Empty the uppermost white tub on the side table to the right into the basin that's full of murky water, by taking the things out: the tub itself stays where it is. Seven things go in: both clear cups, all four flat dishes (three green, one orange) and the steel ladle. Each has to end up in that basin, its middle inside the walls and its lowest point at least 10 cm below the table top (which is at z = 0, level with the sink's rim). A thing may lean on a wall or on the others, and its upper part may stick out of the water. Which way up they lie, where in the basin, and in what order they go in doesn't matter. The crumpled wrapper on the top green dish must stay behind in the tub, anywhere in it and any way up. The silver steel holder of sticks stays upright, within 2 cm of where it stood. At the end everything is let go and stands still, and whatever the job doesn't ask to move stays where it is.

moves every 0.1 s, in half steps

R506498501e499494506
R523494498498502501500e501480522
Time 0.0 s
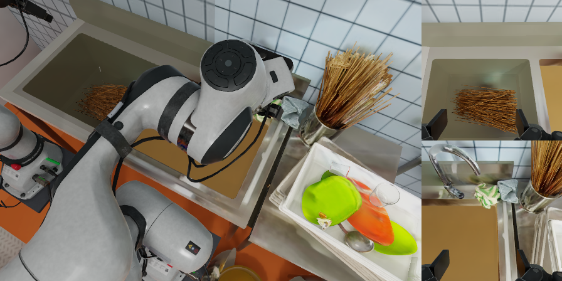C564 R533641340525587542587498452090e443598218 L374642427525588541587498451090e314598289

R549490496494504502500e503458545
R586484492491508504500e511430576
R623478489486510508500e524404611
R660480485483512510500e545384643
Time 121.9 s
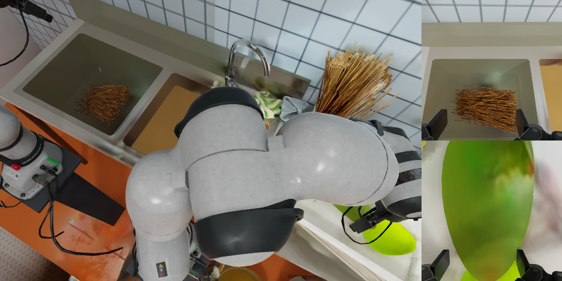C564 R614696277491599490587513548089e512578274 L374642427525588541587498451090e314598289

R512506496
R510500497
R506498498
R502496496497500500460
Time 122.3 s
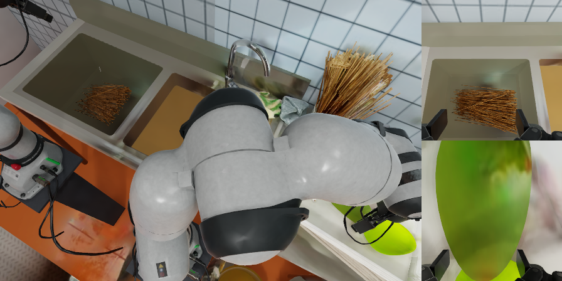C564 R616697277491599490586513549089e513578274 L374642427525588541587498451090e314598289

R498496497498500501460
R496496498498500501460
R493498498498500501460
R493500498498500501460
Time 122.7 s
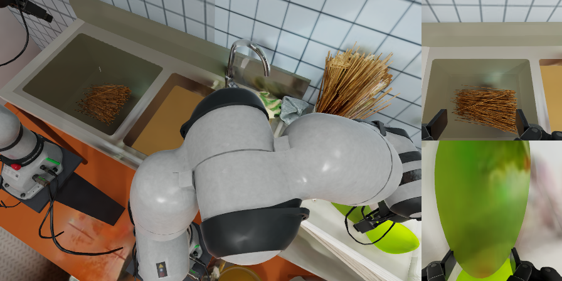C564 R616697276492599489586513549074e513578275 L374642427525588541587498451090e314598289

R493500500498502501460
R493500500
R493500500
R493500500
R494500502
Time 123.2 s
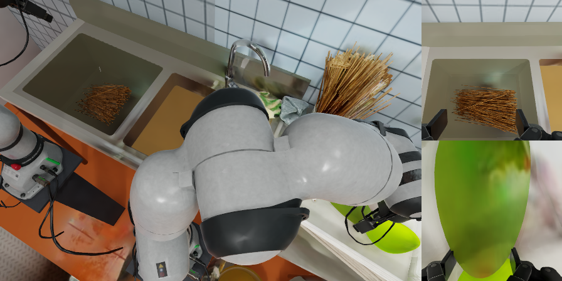C564 R616697276491599489586513549074e513578275 L374642427525588541587498451090e314598289

R494478502
R496458501
R491424504
R487394509
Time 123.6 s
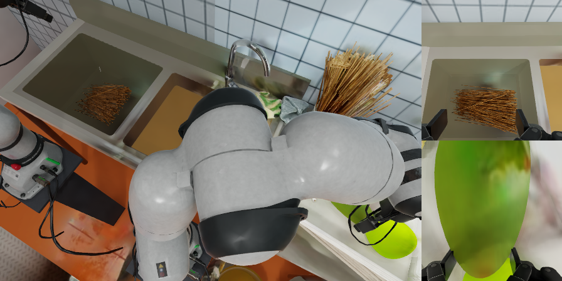C564 R615694276489599488586515548074e513578274 L374642427525588541587498451090e314598289

R482368516
R477354519
R481390519
R489430515
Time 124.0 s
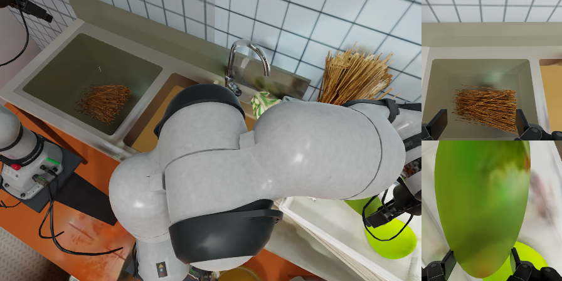C564 R613677277489599488586515548074e505575273 L374642427525588541587498451090e314598289

R497470512
R500494510
R503500510
R503500510
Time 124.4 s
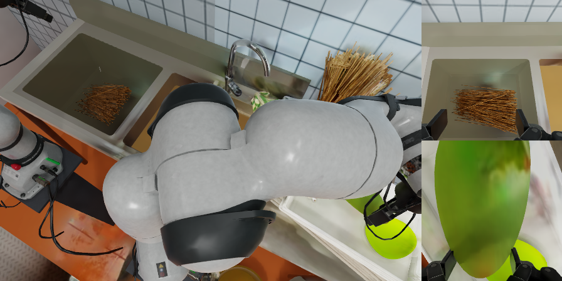C564 R612673277490599488587515548074e503574273 L374642427525588541587498451090e314598289

R503498510
R503498508
R502498503
hold
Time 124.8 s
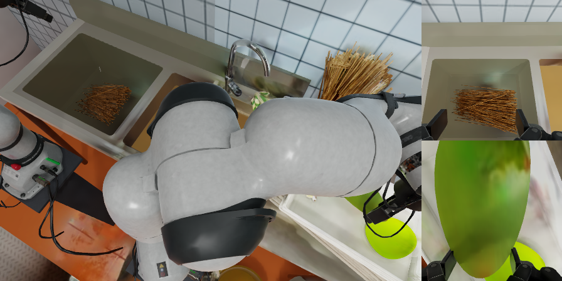C564 R612673278490599488586514548074e503574273 L374642427525588541587498451090e314598289

hold
hold
hold
hold
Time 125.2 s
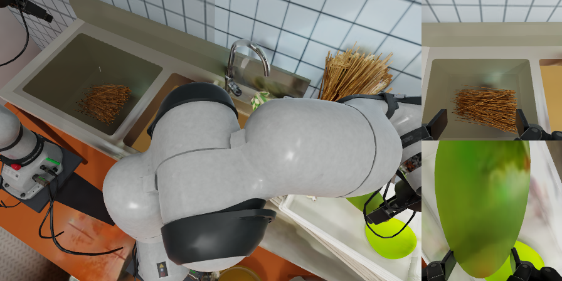C564 R612673278491599488587514548074e503574273 L374642427525588541587498451090e314598289

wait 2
R497500502
R476498525503496500490
R456494545
R438492565503494500490
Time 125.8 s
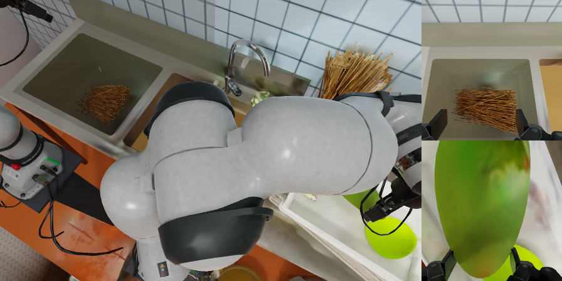C564 R610673281491599488586514550074e501573273 L374642427525588541587498451090e314598289

R444490556
R439488559502494499490
R436488559502494499490
R431490565502494499490
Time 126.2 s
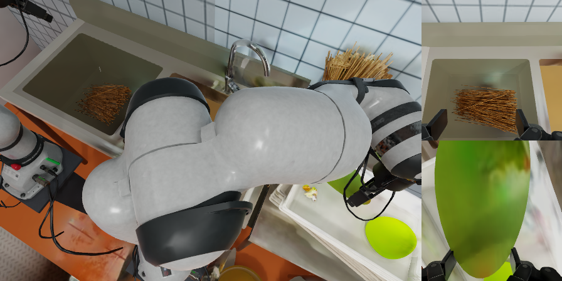C564 R602672290491599488584514553074e495572273 L374642427525588541587498451090e314598289

R444492553
R443492554502496499490
R441494558502496499490
R436494564503496498490
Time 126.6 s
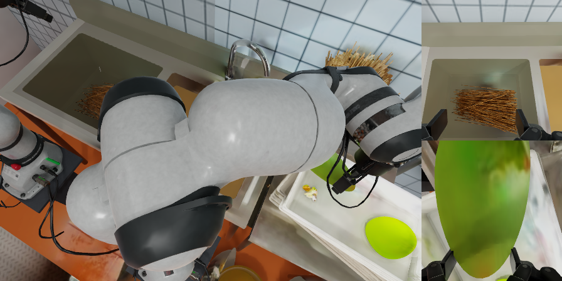C564 R593671298492599488582514555074e488571273 L374642427525588541587498451090e314598289

R446494554
R444498558503496498490
R440500561504496499490
R435504570504496499490
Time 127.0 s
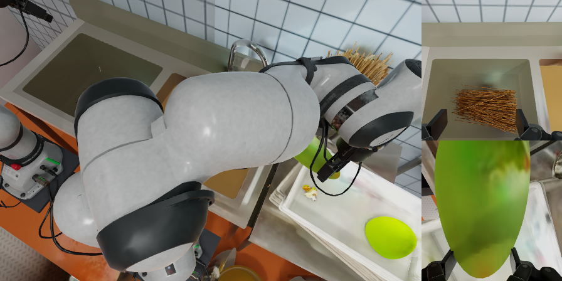C564 R585672307493599487580513558074e483570272 L374642427525588541587498451090e314598289

R447504556
R445508557503496500490
R444512558503496500490
R438518568503494500490
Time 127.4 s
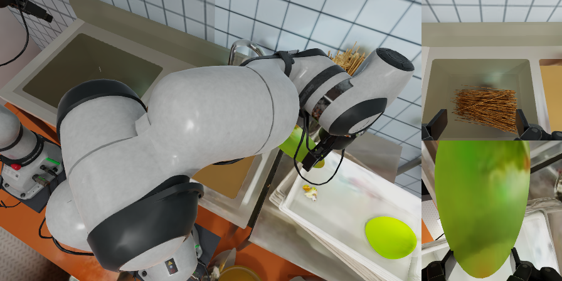C564 R577674315493599487578513560074e480570272 L374642427525588541587498451090e314598289

R450514557
R450518557504496499490
R447524556504496499490
R442530562504494499490
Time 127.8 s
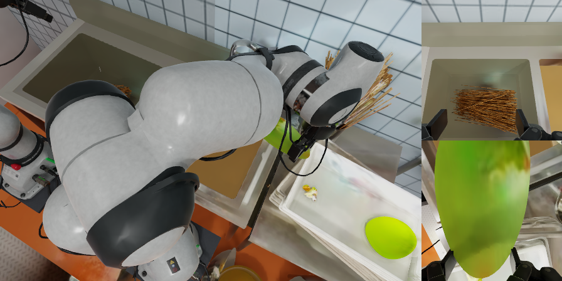C564 R570678323494599487576513563074e478570273 L374642427525588541587498451090e314598289

R451522551
R451528551503496500490
R452534553503496500490
R448544558503496500490
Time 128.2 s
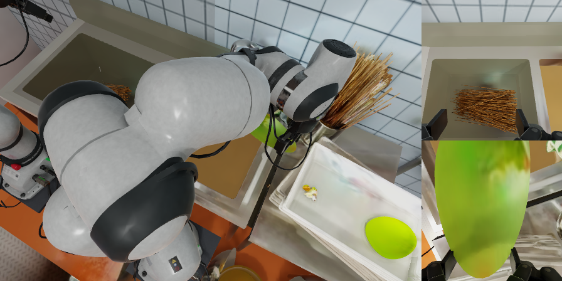C564 R563683331495599487574513566074e477570273 L374642427525588541587498451090e314598289

R458536548
R461546548503496500490
R463554552
R461566558502496503490
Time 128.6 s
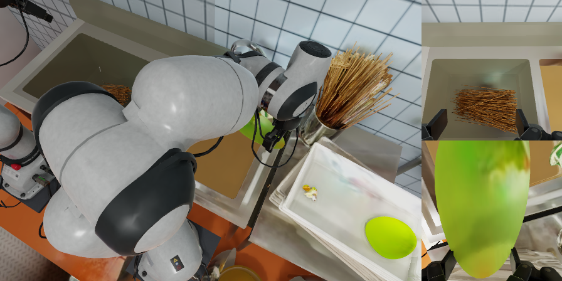C564 R556689336497599487572511568074e477570274 L374642427525588541587498451090e314598289

R468558551
R471566551502496506490
R473572552501496504490
R470582554501496504490
